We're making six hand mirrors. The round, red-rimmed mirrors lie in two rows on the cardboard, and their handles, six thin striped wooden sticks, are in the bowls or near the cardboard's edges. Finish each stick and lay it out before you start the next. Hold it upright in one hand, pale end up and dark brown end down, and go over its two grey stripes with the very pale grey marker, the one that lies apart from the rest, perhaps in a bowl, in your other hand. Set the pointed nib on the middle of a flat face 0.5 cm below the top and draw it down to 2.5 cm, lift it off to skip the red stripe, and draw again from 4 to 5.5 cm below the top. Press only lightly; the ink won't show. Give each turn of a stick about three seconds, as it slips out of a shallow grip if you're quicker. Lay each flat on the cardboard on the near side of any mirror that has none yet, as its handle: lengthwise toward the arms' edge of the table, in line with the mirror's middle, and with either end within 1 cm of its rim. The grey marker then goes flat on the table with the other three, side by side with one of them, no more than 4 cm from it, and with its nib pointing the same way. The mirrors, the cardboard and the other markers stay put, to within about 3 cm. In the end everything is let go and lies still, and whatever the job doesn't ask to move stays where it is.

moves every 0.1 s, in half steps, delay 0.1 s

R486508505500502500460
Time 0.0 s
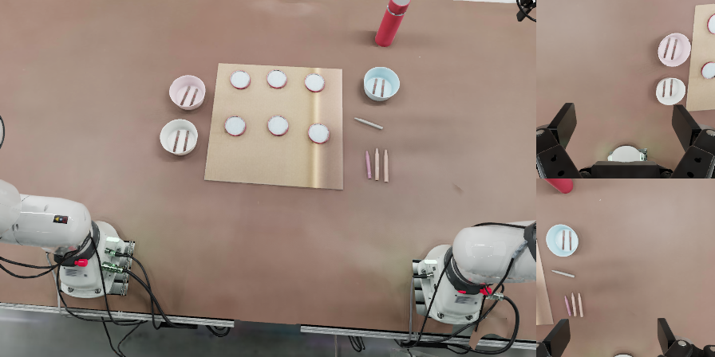C572 R655692404497600493599502490088e637638293 L387690428503600498599497486087e373639312

R475516512502502500460
R451530521502504500460
R430542530502506498460
R433538526502506500464
R430540528502506500474
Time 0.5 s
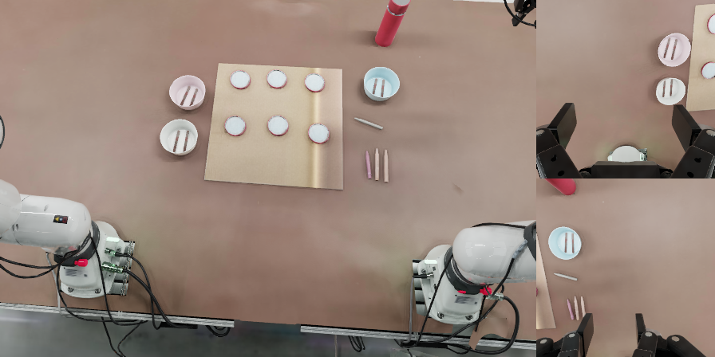C572 R649696407498600493599502490038e636638294 L387690428503600498599497486087e373639312

R430540528502506500489
R424544533502506500500
R435534526
R433536526
R432538528502506502500
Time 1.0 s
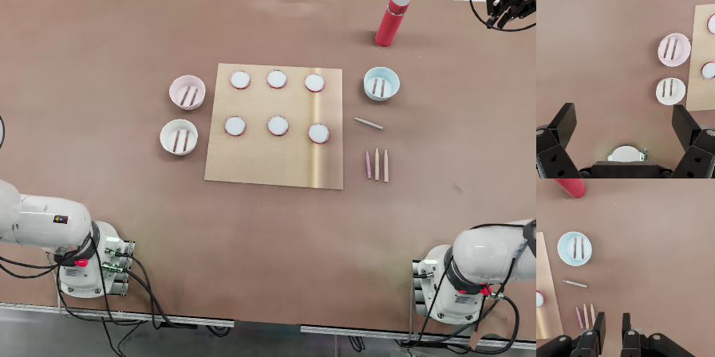C572 R637704412499600494599501489020e634639297 L387690428503600498599497486087e373639312

R424544533502506502500
R435536526502506502500
R432536526502506502500
R430538528502506502500
R422542531502506502500
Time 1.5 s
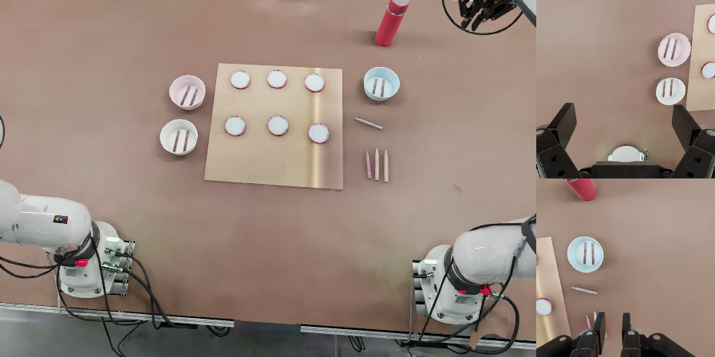C572 R626711417499600494599500487020e632640302 L387690428503600498599497486087e373639312

R435534526502506502500
R434536528502506502500
R430536530502506502500
R422538535502506502500
R436528530502506502500
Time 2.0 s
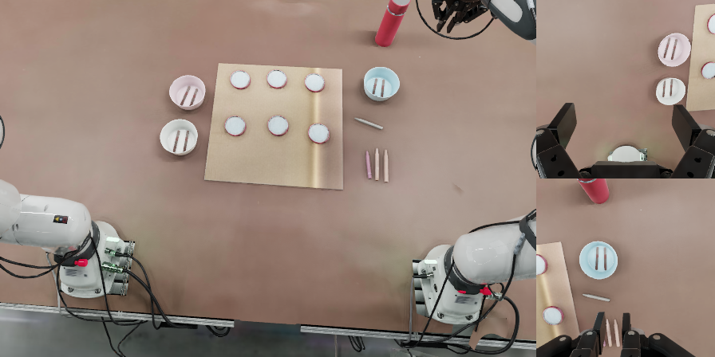C572 R614719422499600495599500486020e630642306 L387690428503600498599497486087e373639312

R434532534502506502500
R434536536502506502500
R426542541502506500500
R440534534502506500500
R448546531502506500500
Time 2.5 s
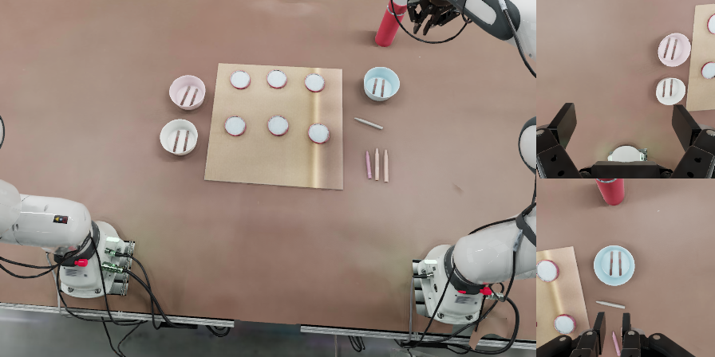C572 R602727426498600496599501484020e628644312 L387690428503600498599497486087e373639312

R460558529502506500500
R462572526502506498500
R471558520502506498500
R481566511502504498500
R490572507504504498500
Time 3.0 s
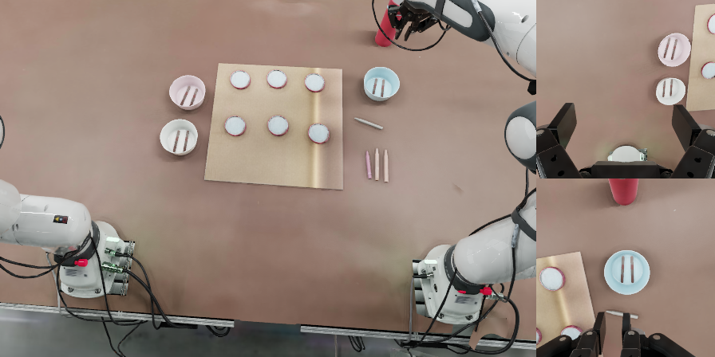C572 R594739430498600496598502482020e625648318 L387690428503600498599497486087e373639312

R496582502504506498500
R498566498504506496500
R498570496502506496500
R498574498504504496500
R500584498504504496500
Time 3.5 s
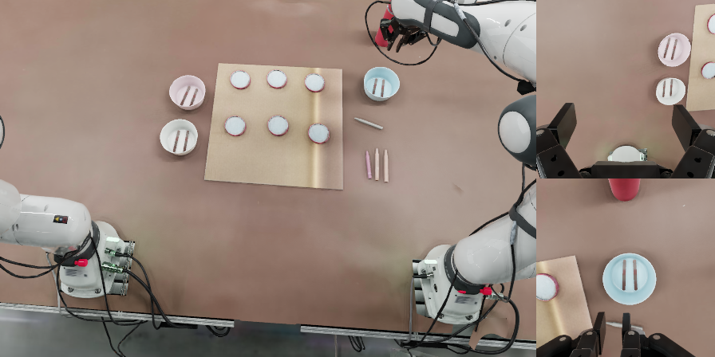C572 R593753431497600496598502480020e624650322 L387690428503600498599497486087e373639312

R502568498504504496500
R502572498504504496500
R502574500504504496500
R502584500504504496500
R502568500504504494500
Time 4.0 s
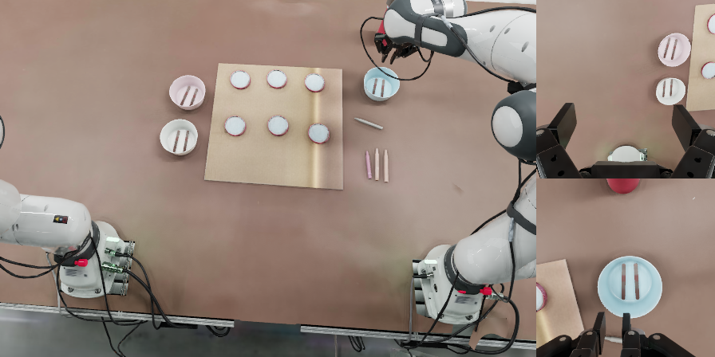C572 R593768431497600497598502479020e624653326 L387690428503600498599497486087e373639312

R502564500504504494500
R500556500504504496500
R502550502504504496500
R504542500504504496500
R504536502504506496500
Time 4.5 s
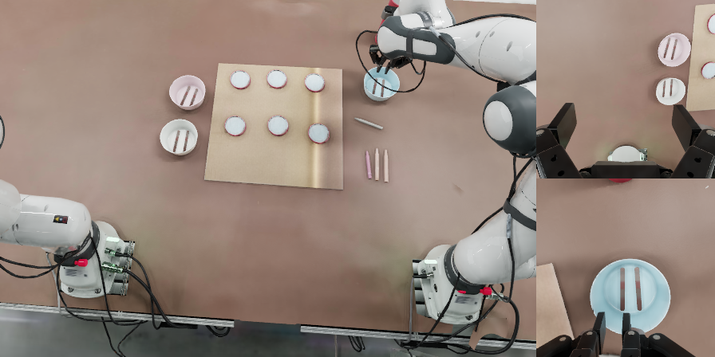C572 R593780431497600498598502478020e623657330 L387690428503600498599497486087e373639312

R504528502504506494500
R504522502504504494500
R504520500504504494500
R504514500504504496500
R506516500504504496500
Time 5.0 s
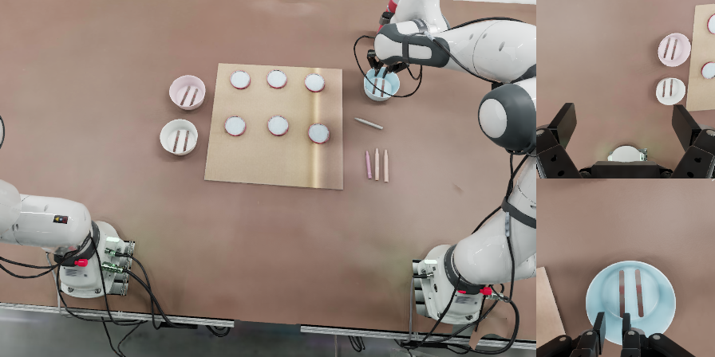C572 R593786431498600498597502476020e622659332 L387690428503600498599497486087e373639312

R506516502504504496500
R506516502504504496500
R504512500504504496500
R504506500504504494500
R504502500502502494500
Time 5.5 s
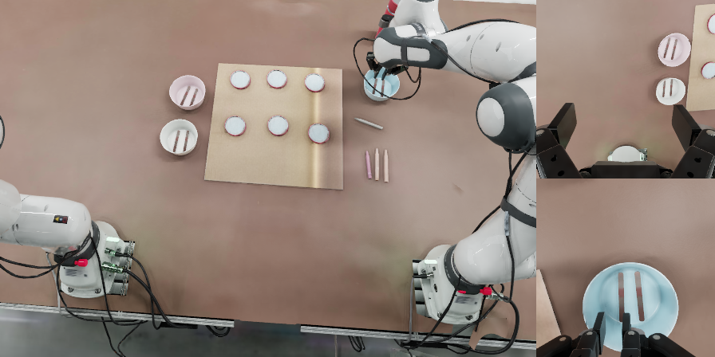C572 R593788431498600499597502475020e622660333 L387690428503600498599497486087e373639312

R504498500502502496500
R504498500
R506498500
R504498500
hold
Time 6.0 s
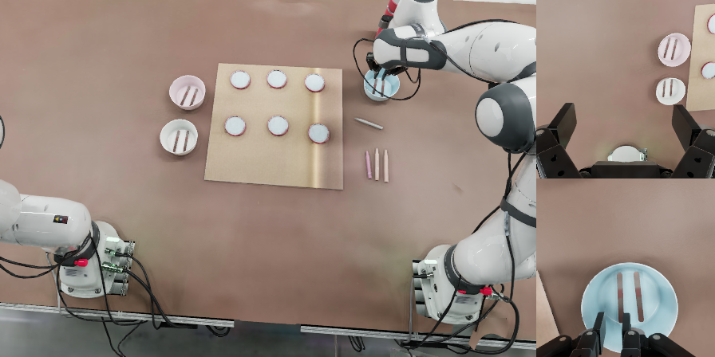C572 R593789431499600499597501475020e621660333 L387690428503600498599497486087e373639312

hold
hold
hold
R504498498
hold
hold
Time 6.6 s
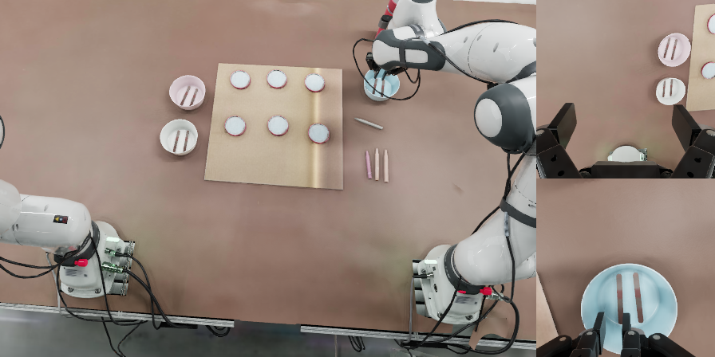C572 R593789431500600499597500474020e621660333 L387690428503600498599497486087e373639312

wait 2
R500510500
R500522500
R498540502
R498556504
R497566508
R497568510
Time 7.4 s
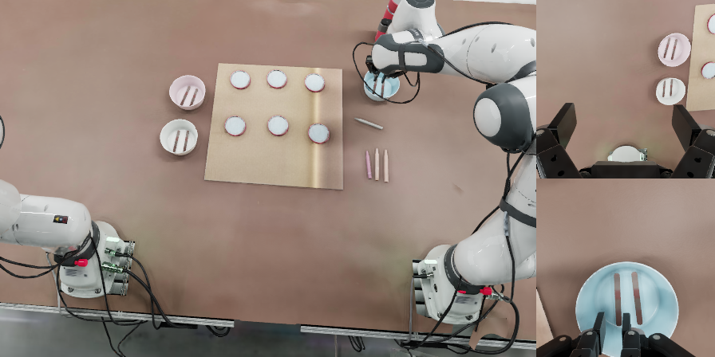C572 R594792430500600500597500474020e621661334 L387690428503600498599497486087e373639312

R497556510
R497546512
R497538514
R497528514
R497528514
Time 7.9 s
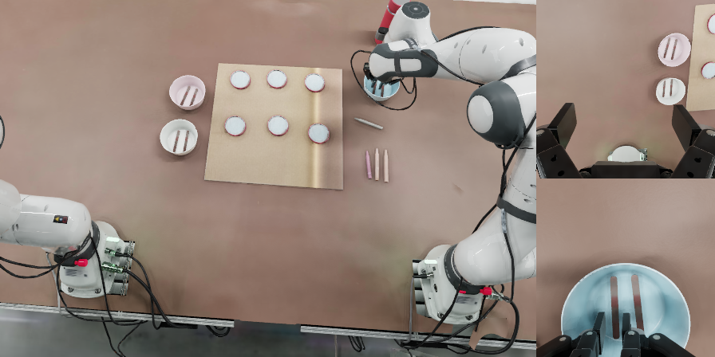C572 R594800430500600499597500474020e620664337 L387690428503600498599497486087e373639312

R495528514
R495528514
R495528514
R495526516
R495524516
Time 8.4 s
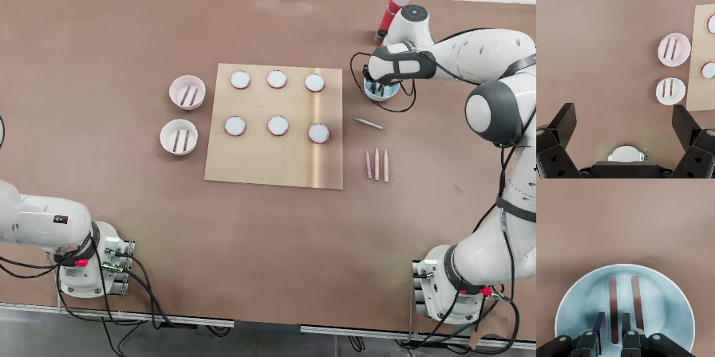C572 R594803429499600500597500474020e620665338 L387690428503600498599497486087e373639312

R495522516
R495520516
R495520516
R495518516
R495518516
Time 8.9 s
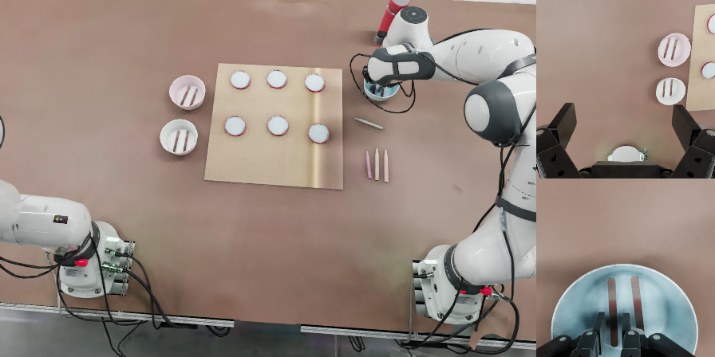C572 R594804429499600500597500474020e620666339 L387690428503600498599497486087e373639312

R495516518
R495516518
R497514516
R497512510
R498508506
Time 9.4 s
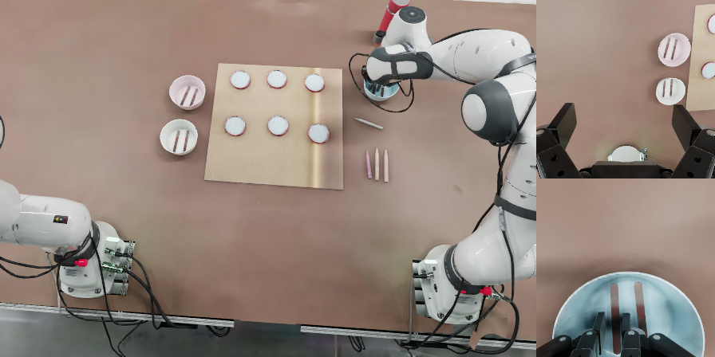C572 R593805431499600500597500474020e620667340 L387690428503600498599497486087e373639312

R500508500
R500508500
R500508500
R500508498500502498489
R500508498500502498489
R500508498500502498490
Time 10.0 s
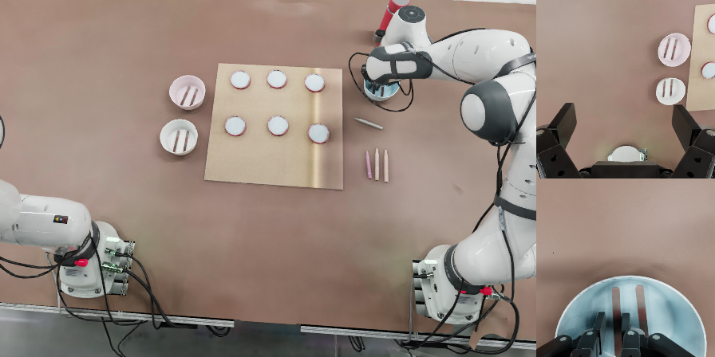C572 R593805432500600500597500474014e619668340 L387690428503600498599497486087e373639312

R498508496
R496508496
R496508496
R496508496
R496508496
R496508496
R496508496
R496508496
R496508496
R496508496
R496508496
R496508496
R496508496
R496508496
R496508496
R496506496498500502491
R496504496498500502491
R496498496498500502492
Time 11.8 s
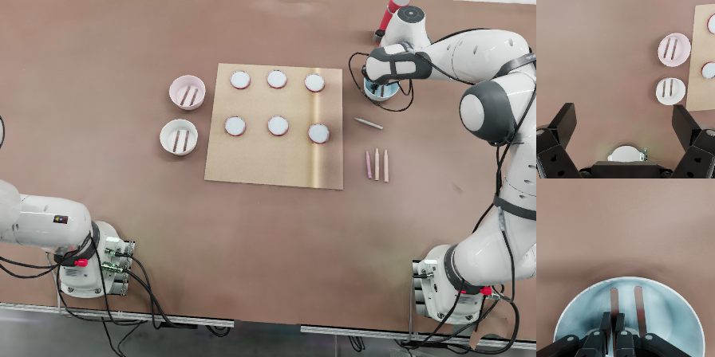C572 R594805432501600501596500474008e619668340 L387690428503600498599497486087e373639312

R498494496498500502493
R498470496498500502493
R498448496498500502493
R498408496
R498370492
R478350467
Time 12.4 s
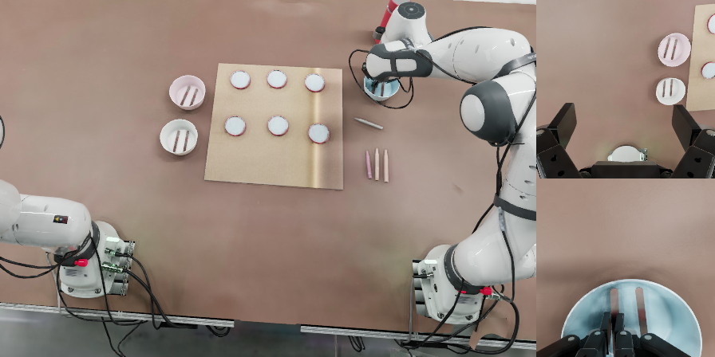C572 R593803433501600500596499474007e619668340 L387690428503600498599497486087e373639312

R458346442
R441388418
R432432400
R433470392
R456486411
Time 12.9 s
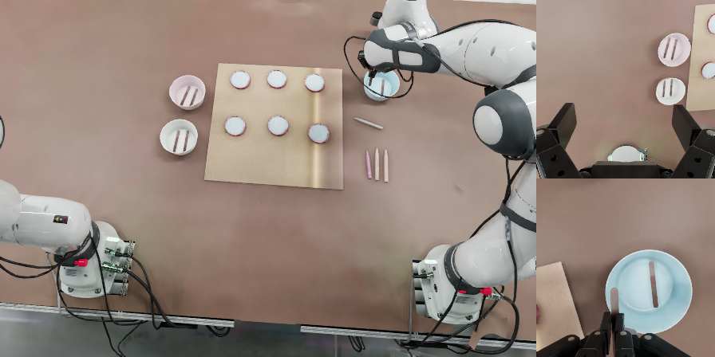C572 R584783428501600501597499474007e618657330 L387690428503600498599497486087e373639312

R459490420
R457488423
R447486417
R457482429
R455480427
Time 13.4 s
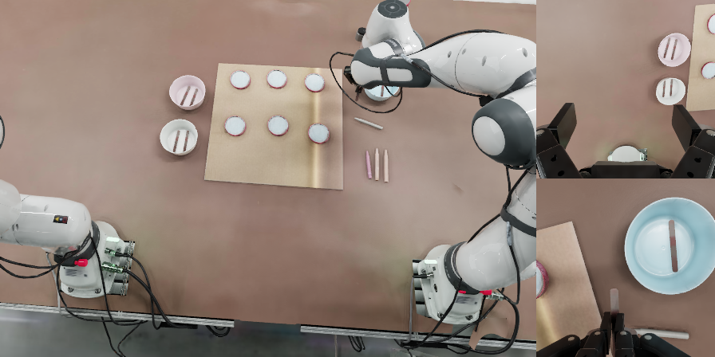C572 R573786416501600499596499474007e615655325 L387690428503600498599497486087e373639312

R455480423
R449482417
R464480430
R461480428
R461480426
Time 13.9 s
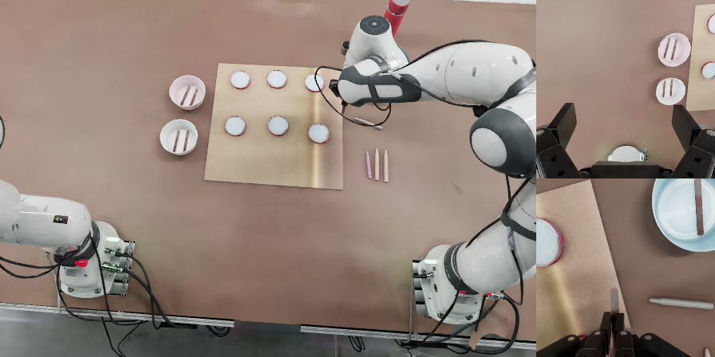C572 R562787405500600498596499474007e612653322 L387690428503600498599497486087e373639312

R453482419
R466480432
R464482430
R461482428
R453484423
